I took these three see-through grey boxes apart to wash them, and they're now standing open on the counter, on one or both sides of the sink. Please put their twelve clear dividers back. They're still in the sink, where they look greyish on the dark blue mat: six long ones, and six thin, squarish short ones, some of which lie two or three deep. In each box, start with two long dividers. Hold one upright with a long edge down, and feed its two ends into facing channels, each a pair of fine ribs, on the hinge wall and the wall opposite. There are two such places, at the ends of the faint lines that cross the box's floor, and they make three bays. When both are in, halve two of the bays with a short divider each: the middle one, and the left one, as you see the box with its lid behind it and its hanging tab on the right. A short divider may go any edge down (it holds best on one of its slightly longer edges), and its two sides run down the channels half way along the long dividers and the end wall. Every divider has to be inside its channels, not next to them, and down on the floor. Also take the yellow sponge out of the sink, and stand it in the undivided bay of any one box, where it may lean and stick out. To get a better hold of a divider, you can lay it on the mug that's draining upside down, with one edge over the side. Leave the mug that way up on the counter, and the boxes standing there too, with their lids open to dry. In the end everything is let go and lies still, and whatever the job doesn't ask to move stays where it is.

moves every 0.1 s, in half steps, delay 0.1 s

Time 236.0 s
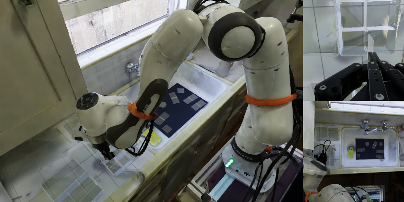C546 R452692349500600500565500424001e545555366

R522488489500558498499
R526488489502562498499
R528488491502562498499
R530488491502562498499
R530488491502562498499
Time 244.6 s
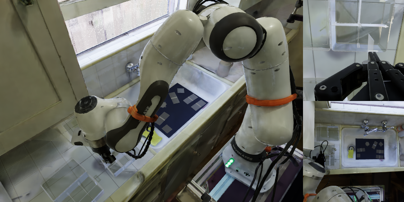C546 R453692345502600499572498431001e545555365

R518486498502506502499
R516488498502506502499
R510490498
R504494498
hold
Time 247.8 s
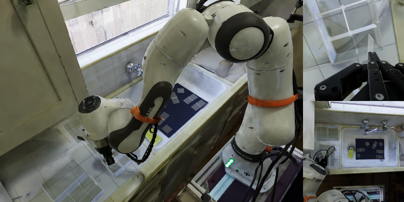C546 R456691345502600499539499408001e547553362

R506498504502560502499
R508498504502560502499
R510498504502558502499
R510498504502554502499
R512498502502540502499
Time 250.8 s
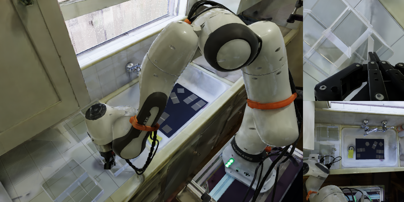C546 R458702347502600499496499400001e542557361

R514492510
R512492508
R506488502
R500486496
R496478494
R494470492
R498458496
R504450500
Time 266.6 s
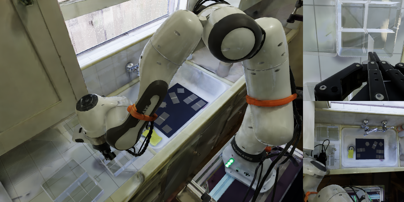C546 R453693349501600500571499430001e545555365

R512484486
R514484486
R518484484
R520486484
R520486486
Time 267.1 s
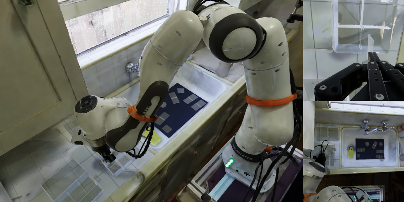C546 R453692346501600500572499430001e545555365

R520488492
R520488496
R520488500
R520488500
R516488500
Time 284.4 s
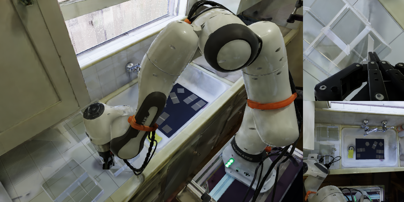C546 R457701347502600498496498400001e542557360

R520502512
R522500512
R522500512
R520498510
R518496510
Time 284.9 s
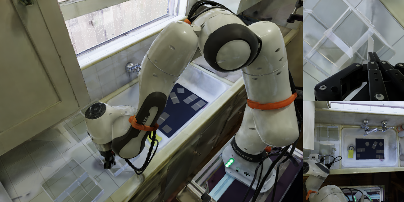C546 R458702348502600498496498400001e542557360

R514492506
R512492504
R506488498
R500486492
R496478488
R494470486
R498460490
R504450494
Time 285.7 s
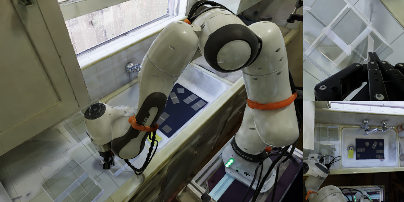C546 R456701347501600498496498400001e542557360

R510442498
R514436500
R514444500502494498499
R514454502502484498499
R514468504502468498499
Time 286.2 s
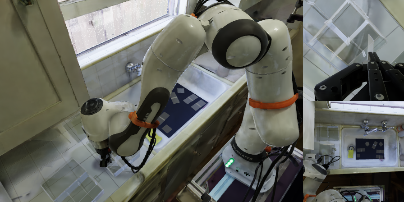C546 R455694346500600499498499400001e545554359

R512480508500456496499
R512488512502450496499
R508490514502446496499
R504492514502444498499
R502492514502442498499
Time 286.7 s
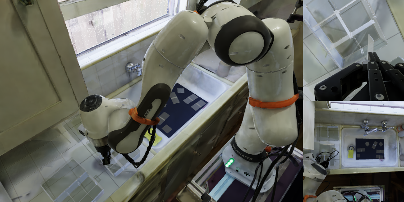C546 R454692347500600499528499404001e546553361

R500494514504442498499
R498496514504442496499
R496498512504442496499
R494500512502442496499
R496504510502454498499
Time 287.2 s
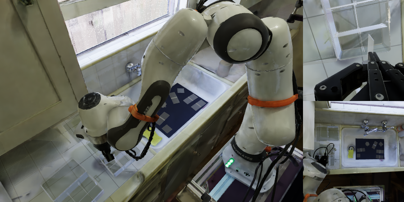C546 R453691349500600499560499420001e546554363

R498506510502466498499
R502510506502478498499
R502510504502488498499
R502506502502492498499
hold
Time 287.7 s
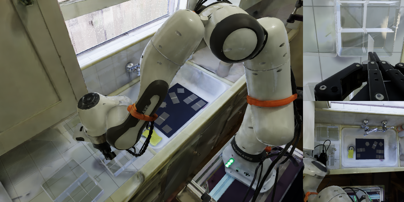C546 R453693349501600499570499428001e545555364

hold
hold
hold
hold
hold
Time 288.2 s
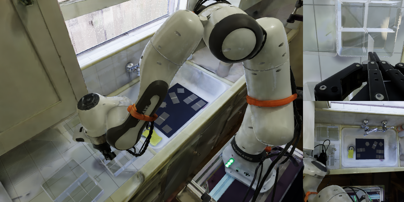C546 R453692350500600500571499430001e545555365

hold
hold
hold
hold
R500496496
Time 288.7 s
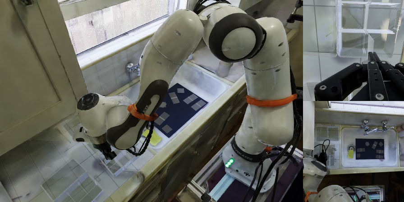C546 R453692350501600500572499430001e545555365

R500492494
R504490490
R506488486
R508488490
R510488488
R514488488
R516488486
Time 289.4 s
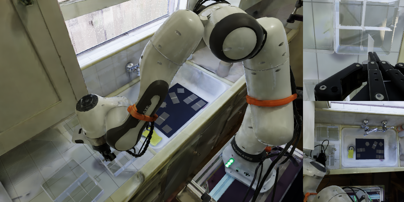C546 R453692347501600499572499431001e545555365

R520488484
R520488486
R520488490
R520488496
R520488498
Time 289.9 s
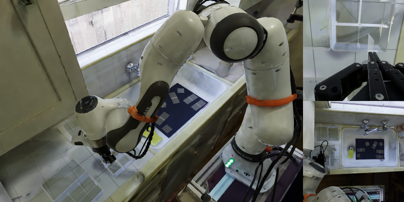C546 R453692345501600499572498431001e545555364

R520488500
R518490500
R512490498
R506494500
hold
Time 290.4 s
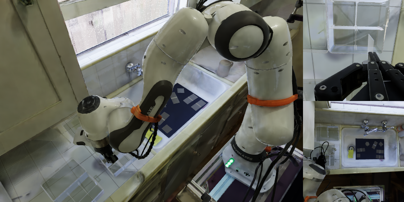C546 R456690345501600500571499430001e547553363

hold
R494504500
R494506498
R494504496
R494504496
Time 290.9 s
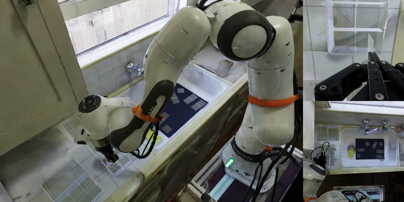C546 R456690346501600501571500429001e548553363

R494504496
R494504498
R496506498
R496506498
R496506500
R496504500
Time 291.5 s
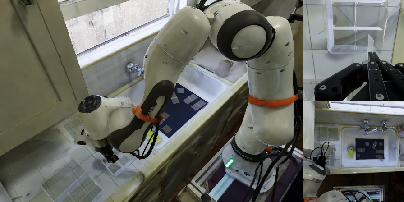C546 R456690345501600500571500429001e548553363

hold
R496500502
R496498502
R496498502
hold
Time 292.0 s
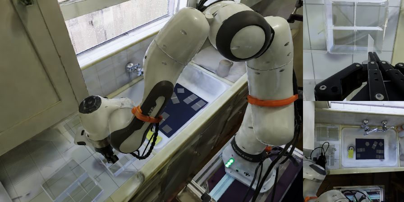C546 R456690345501600500571499430001e547553363

hold
hold
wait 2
R502500502500516498499
R504500502500534498499
R504502502500548498499
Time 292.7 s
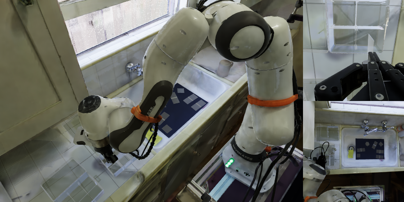C546 R455690345501600500569499428001e547553363

R506502500502556500499
R506502496502558500499
R506500494502560500499
R506500494502562500499
R506498496502562502499
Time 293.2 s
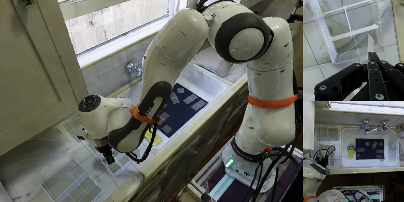C546 R456691346502600499541498409001e547553362

R506498498502562502499
R508498498502562502499
R510498498502560502499
R512498498502558500499
R514498498502542500499
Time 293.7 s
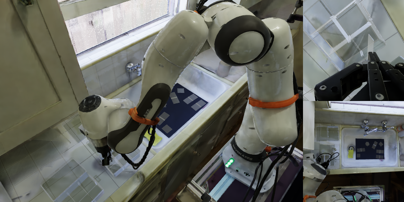C546 R455692346502600499510499401001e546553360

R514498498502528500499
R512500498502516502499
R512500498502512502499
R512504496502508502499
R514508496502508500499
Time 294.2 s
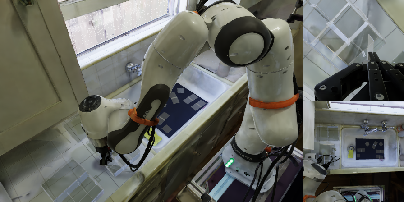C546 R455692347501600499498499400001e546554360

R514512496502506500499
R512516496502506500499
R512520496502506502499
R510522496502506502499
R510524496502506502499
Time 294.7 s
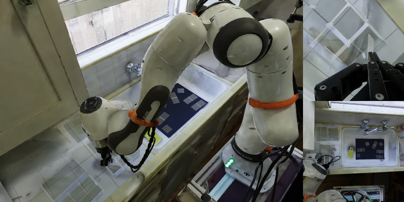C546 R456694346502600499497499400001e545554360

R510524498502506500499
R510526498504506500499
R508526498504506502499
R506526498504504502499
R506524498
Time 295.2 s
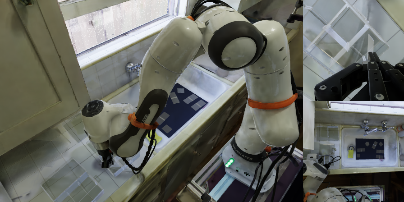C546 R456699346502600498496498400001e543556360

R510520502
R512514506504504502499
R514508508504504502499
R516504510504504502499
R520502510504504500499
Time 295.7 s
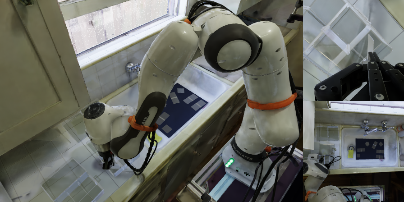C546 R457702347502600498496498400001e542557360

R522502512
R522500512
R522500512
R520498510
R518496508
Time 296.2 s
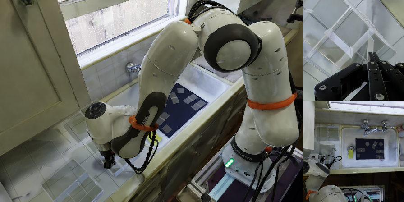C546 R458702348502600498496498400001e542557360

R514494504
R512492502
R506488496
R500486490
R496478486
R494470484
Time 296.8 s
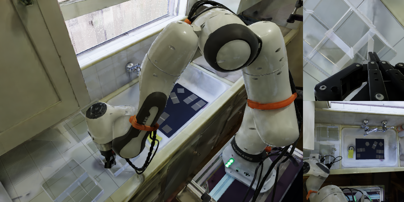C546 R458702348502600498496498400001e542557360

R494458486
R498450490
R504444494
R508440496
R510448498502494498499
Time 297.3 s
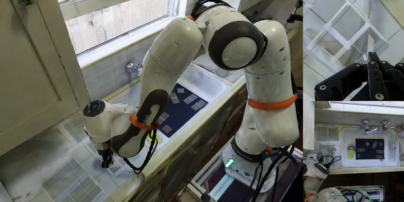C546 R456696347500600499497499400001e544555360

R510456498502484498499
R508470500502468496499
R508482504502456496499
R506488510502448496499
R502492512502444496499
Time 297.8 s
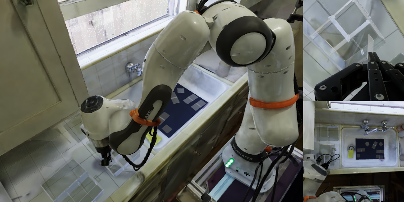C546 R455692346499600499515499401001e547553360

R500492514502444496499
R496494512502442496499
R494494510502442496499
R492496508502442496499
R490500508502442496499
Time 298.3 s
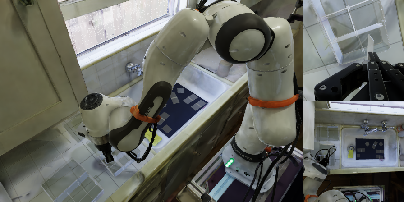C546 R454691349499600500548500412001e547553362

R490502508502444496499
R492506506500454496499
R494508504500466496499
R496510502500480496499
R496510500500488496499
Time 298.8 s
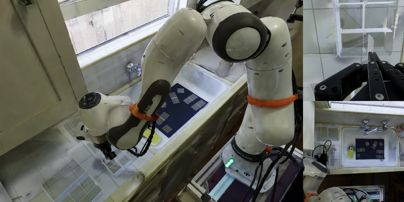C546 R453692350500600500569500427001e546554364

R496508500502492498499
R496504498
R496502498
R496500498
R496500498
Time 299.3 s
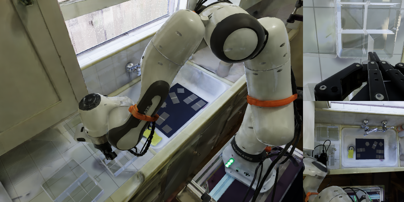C546 R453693350500600500570500429001e545555364

hold
hold
hold
hold
hold
